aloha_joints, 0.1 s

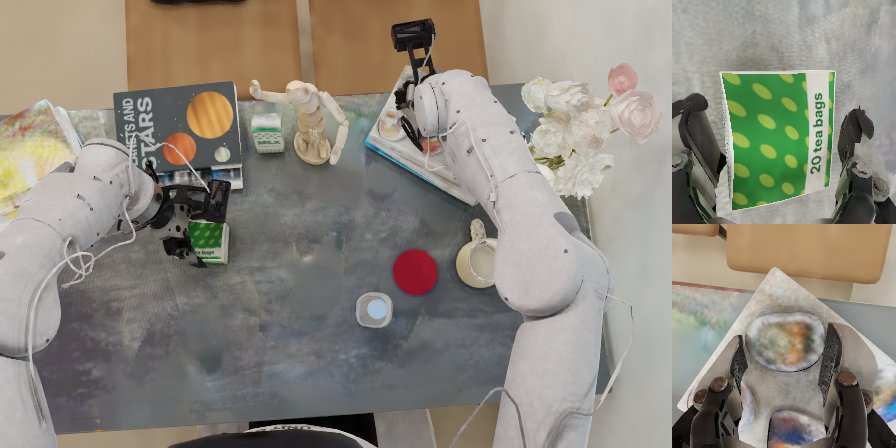R joints 9 -71 -50 -44 43 8 30, 650 -257 96, 46 5 -88, 11 -99 1, 56. L joints -8 -77 67 -54 25 -57 24, 409 151 59, -33 -46 -83, -94 13 31, 85. Camera 252 -68 1183, 15 -2 -99, -8 -100 1
[-0.133, -1.347, 1.165, -0.949, 0.429, -0.997, 0.412, 0.71, 0.150, -1.245, -0.878, -0.774, 0.759, 0.133, 0.523, 0.46]

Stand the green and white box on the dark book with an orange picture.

[-0.134, -1.348, 1.166, -0.949, 0.428, -0.997, 0.414, 0.59, 0.150, -1.245, -0.878, -0.774, 0.759, 0.133, 0.523, 0.42]
